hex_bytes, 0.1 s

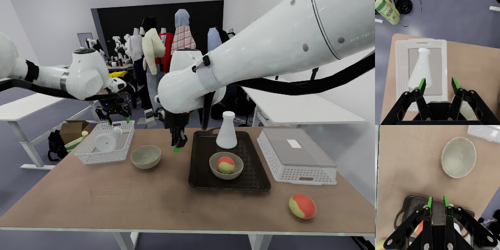R -63 372 512, -18 98 7, -32 -13 94, 34. L -348 354 698, -2 95 31, 99 -2 13, 78. Camera 496, -2 48 88, 100 5 0

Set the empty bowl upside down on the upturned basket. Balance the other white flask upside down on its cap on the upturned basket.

8A88258347CC7D47B79D783D78A8387FB8158251F7
